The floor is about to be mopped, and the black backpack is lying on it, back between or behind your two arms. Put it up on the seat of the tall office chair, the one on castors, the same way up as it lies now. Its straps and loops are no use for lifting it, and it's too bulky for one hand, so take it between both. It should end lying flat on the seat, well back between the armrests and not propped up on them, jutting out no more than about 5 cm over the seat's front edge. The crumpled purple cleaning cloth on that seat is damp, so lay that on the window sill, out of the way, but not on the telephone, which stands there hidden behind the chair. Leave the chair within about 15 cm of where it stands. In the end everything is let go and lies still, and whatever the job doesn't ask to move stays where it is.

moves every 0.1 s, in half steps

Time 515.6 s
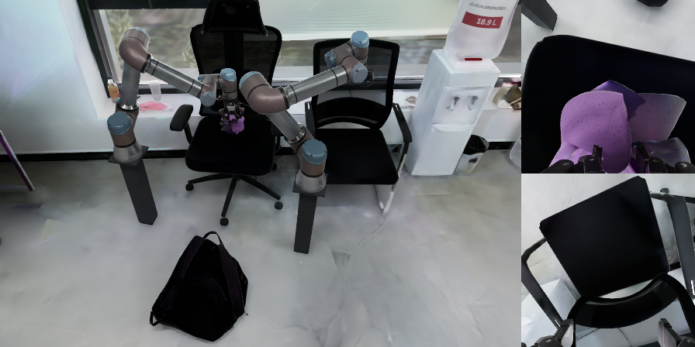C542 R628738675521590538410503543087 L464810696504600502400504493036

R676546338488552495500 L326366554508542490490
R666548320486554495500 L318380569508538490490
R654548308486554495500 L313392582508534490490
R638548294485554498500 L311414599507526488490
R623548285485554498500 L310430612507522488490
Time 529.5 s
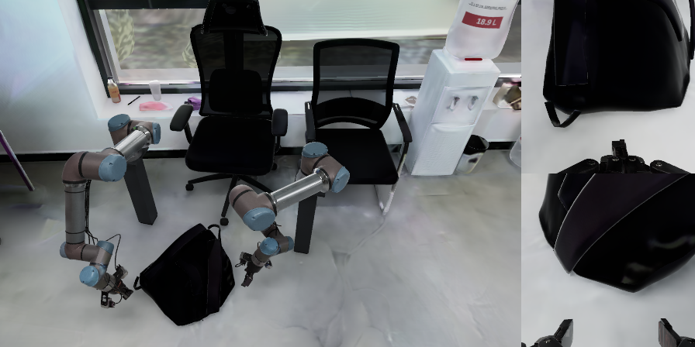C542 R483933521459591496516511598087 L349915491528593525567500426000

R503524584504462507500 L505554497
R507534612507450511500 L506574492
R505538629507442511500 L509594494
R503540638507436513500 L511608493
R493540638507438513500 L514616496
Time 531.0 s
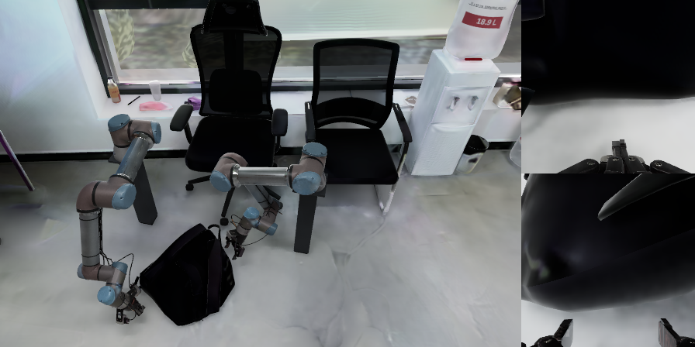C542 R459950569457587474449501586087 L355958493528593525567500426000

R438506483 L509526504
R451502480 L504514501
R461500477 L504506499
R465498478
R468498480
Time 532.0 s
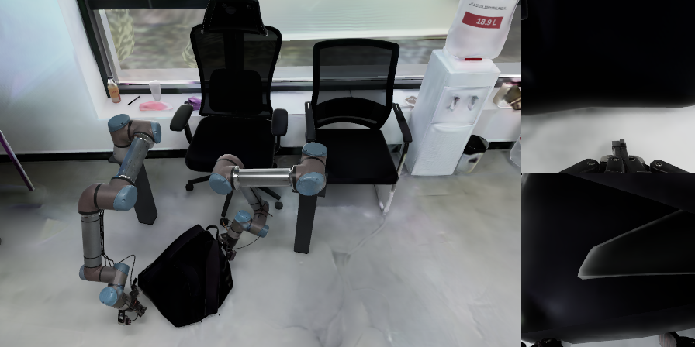C542 R449951564458587473447501585087 L356961493528593525567500426000

R493498498
R496496499
R496496499
R496496499
R498498499
R498498501
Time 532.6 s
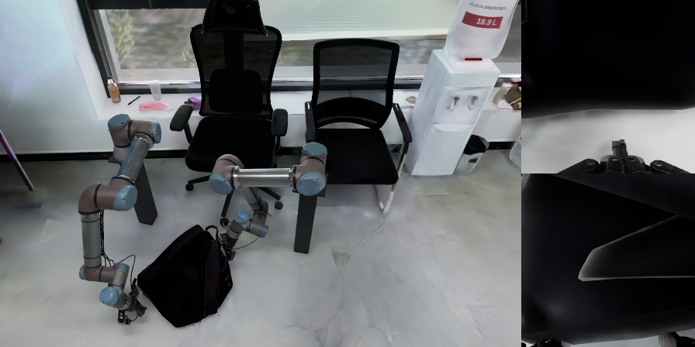C542 R448950564458587473447500585087 L356961493528593525567500426000

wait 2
L504514507
L509528512
L518546520
L527558526
L532556529
L535552530
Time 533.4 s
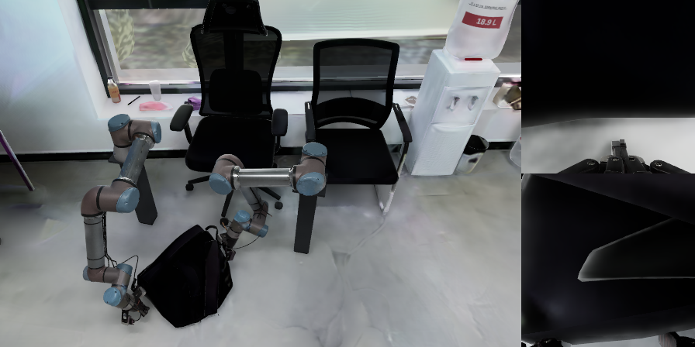C542 R448950564458587473447500585087 L359967496528593525567500426000

L537538530
L536524528
R499502498 L536514526
R497502495 L534508526
R495502495 L529504523
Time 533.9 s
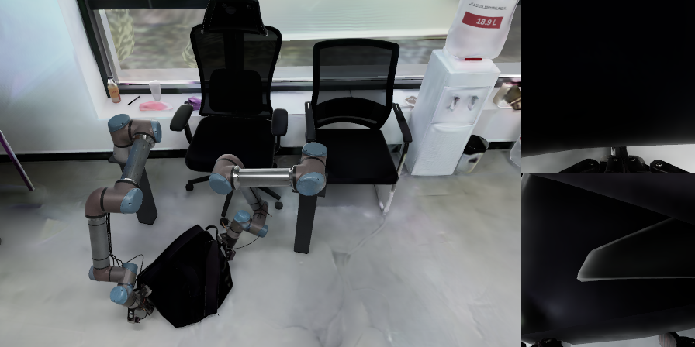C542 R448950564458587473447500585087 L364971500528593525567500426000

R494502493 L526502520
R494500493 L523500517
R494500493 L523500517
R494484493 L519488516
R495470495 L516474514
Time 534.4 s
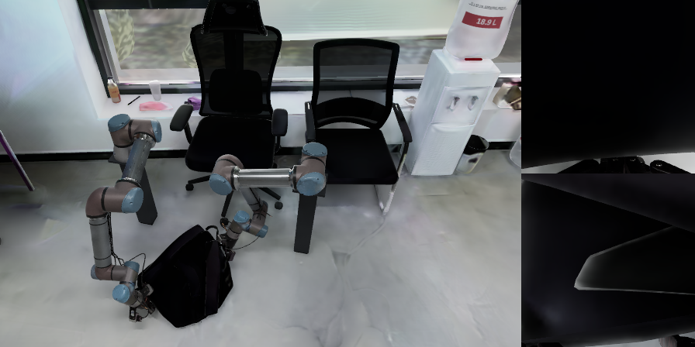C542 R448951564458587474448501585087 L365970501528593524567500426000

R495446495 L516450512
R490422494 L513428509
R488414495 L513422509
R488414495 L513422509
R488432493 L512440507
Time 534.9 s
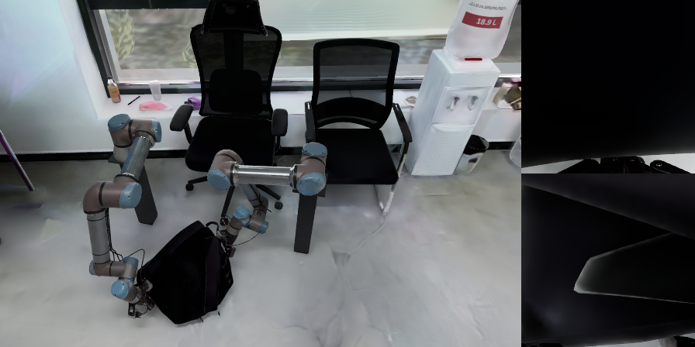C542 R448941564459587474448501585087 L366961502527593525567500426000

R488452493 L512460507
R488468493 L512476507
R488480493 L512488507
R488486493 L512494507
R488488493 L512498507
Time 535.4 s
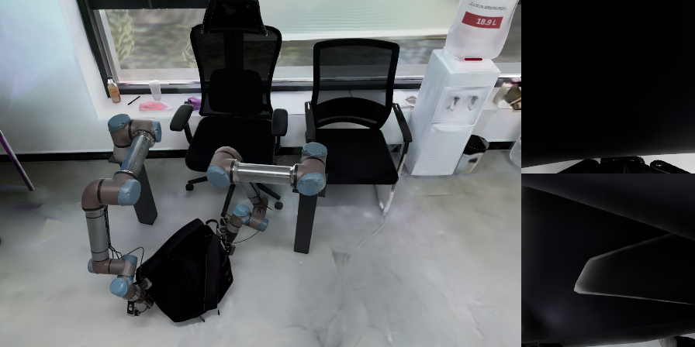C542 R448938564459587474448501585087 L366957501527593524567500426000

R488490493 L512498507
R488490493 L512498507
R486490493 L512498507
R488490493 L512498507
R488492493 L512498507
R488492493 L512500507
R486492493 L512500507
R488492493 L512500507
R486492493 L512500507
R507478478499506504500 L518486512502508499500
R527466462499514504500 L523474517502516499500
R559444435499526504500 L534452526502528499500
R587428415499534504500 L544434532501536498500
R604414400499542504500 L554418542501542498500
R612404392499546504500 L562408546501546498500
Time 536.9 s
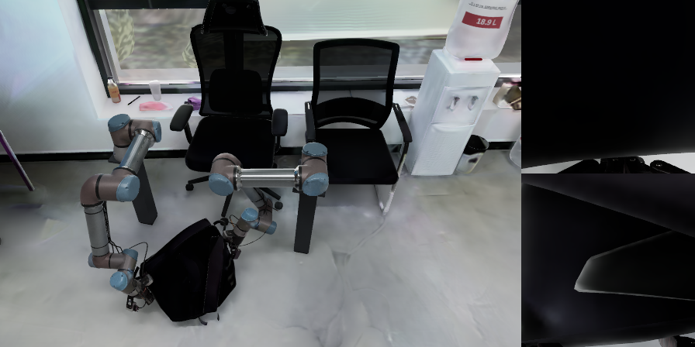C542 R459930554456587480460501592087 L368950504530593521555501417000

R613398387499548504500 L567402551499548498500
R609394387499548504500 L571400551499548498500
R603392388499548504500 L574398555499548498500
R600390391499548504500 L577396556499548498500
R594388393499548504500 L582392559499548496500
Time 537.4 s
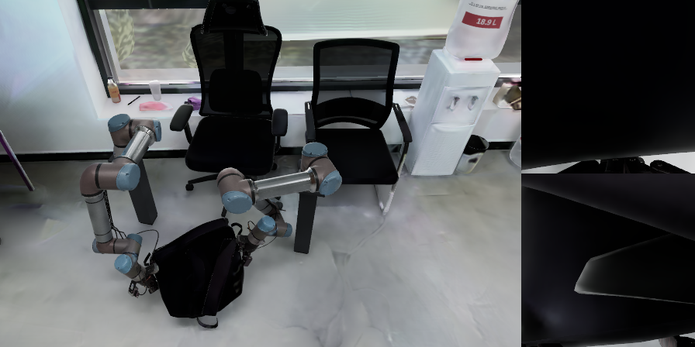C542 R477916538452588492484500599087 L376936512534593512532501405000

R590386394499548504500 L584390561499548496500
R586382397499548504500 L589384563499548496500
R583378398499550504500 L594380566499548496500
R577374401501550504500 L597376570499548496500
R574370404501550504500 L602372572499548496500
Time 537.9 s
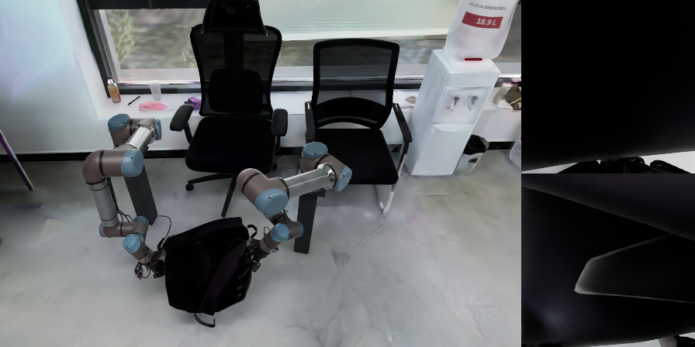C542 R490900522452588505510500600087 L387920522536593503507501400000

R567370410501548504500 L604370574499546496500
R562368415502548506500 L607368575497546497500
R556366423502546506500 L607366575497544497500
R550366429502546506500 L607364575498544499500
R543364435501546504500 L608364579498544499500
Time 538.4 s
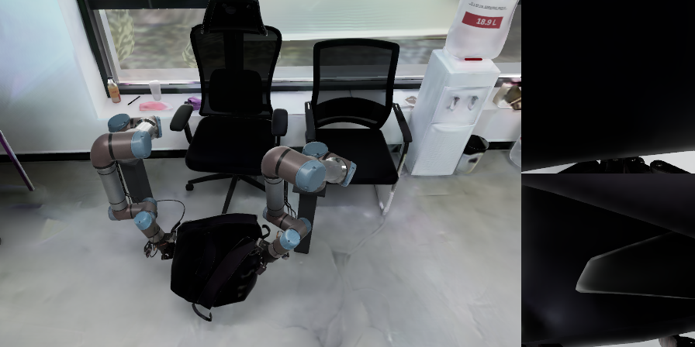C542 R501881509454587517534499594087 L400902534536593495483501401000

R536362441499546504500 L609362583498544499500
R524358448501548504500 L609358593497548497500
R517356454501550504500 L609356601495550497500
R503356464501554504500 L611354615495552497500
R490354472501556504500 L612352626495554497500
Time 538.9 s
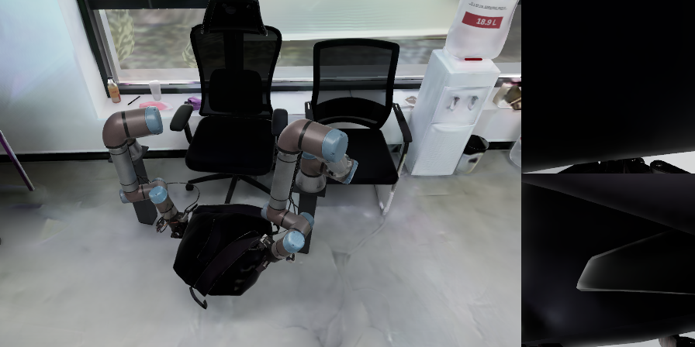C542 R505861501460587528556499583087 L414882550532594486459501409000

R474358486501558504500 L608354635495556497500
R460362496501558502500 L603358640495556497500
R445370510501558502500 L596364646495558495500
R430378525501558502500 L589372650495558495500
R415386539502558501500 L581378652495556495500
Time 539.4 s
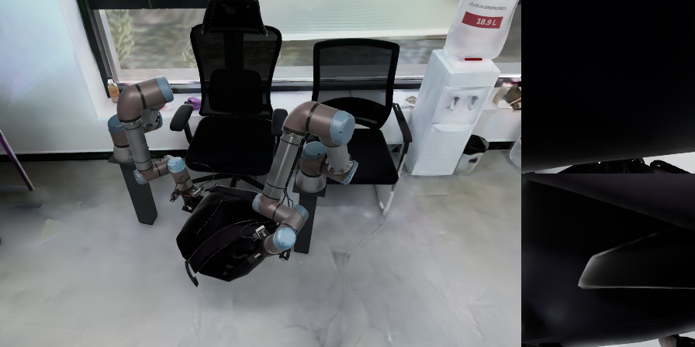C542 R501842499469587539578500562087 L428863573526594477434500425000

R404392550502556501500 L576384654495556497500
R393400565502556499500 L568392656495556497500
R384406576502556499500 L564398655495556497500
R379412590502554499500 L560404658495554497500
R374416603502554499500 L558408658495554497500
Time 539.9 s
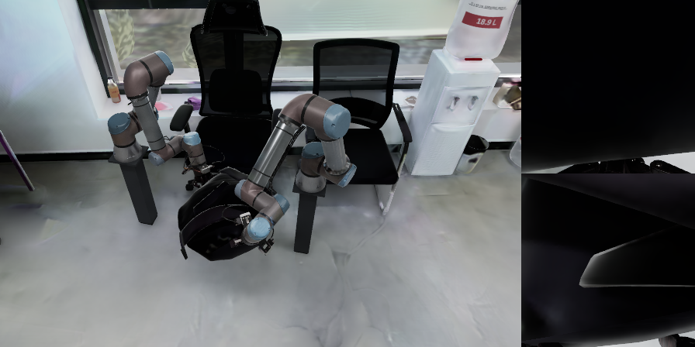C542 R486827507482587546593500537087 L437849598518594470415500447000

R376422619502552501500 L559412660495552497500
R379426631502550501500 L559416662495552497500
R386432650502550501500 L561422670495550495500
R389438668500548500500 L561426678495548495500
R399446690500544500500 L561434691495546497500
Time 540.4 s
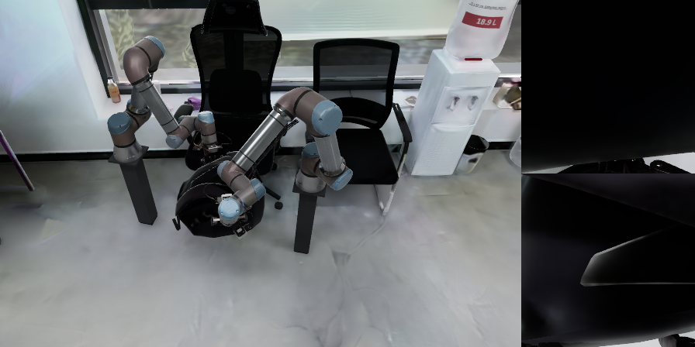C542 R469817524494587549599500512087 L445839625510594467404499471000

R408452708502542499500 L561440699495542497500
R423462725502538499500 L561450709495538497500
R437472738502534499500 L559458714495534497500
R453482746502528499500 L556470719495528497500
R467490753502524499500 L552484720495524497500
